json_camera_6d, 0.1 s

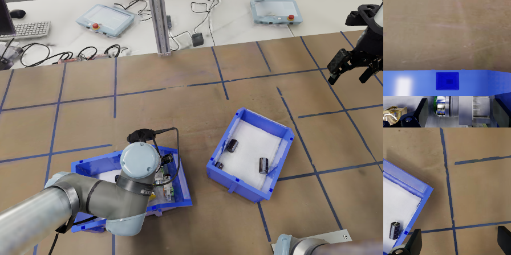R 436 -128 616, 0 57 82, 100 -6 4, 88. L -135 127 755, -9 20 98, 96 -23 13, 78. Camera 772, 0 -49 -87
{"right": {"position": [0.436, -0.128, 0.616], "rotation": [-0.072, -0.817, 0.572, 0.997, -0.059, 0.042], "gripper": 0.088}, "left": {"position": [-0.135, 0.127, 0.755], "rotation": [-0.251, -0.953, 0.170, 0.964, -0.231, 0.131], "gripper": 0.078}}

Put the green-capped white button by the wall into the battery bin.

{"right": {"position": [0.436, -0.129, 0.616], "rotation": [-0.072, -0.817, 0.572, 0.997, -0.059, 0.041], "gripper": 0.088}, "left": {"position": [-0.136, 0.129, 0.763], "rotation": [-0.253, -0.953, 0.170, 0.964, -0.232, 0.132], "gripper": 0.038}}
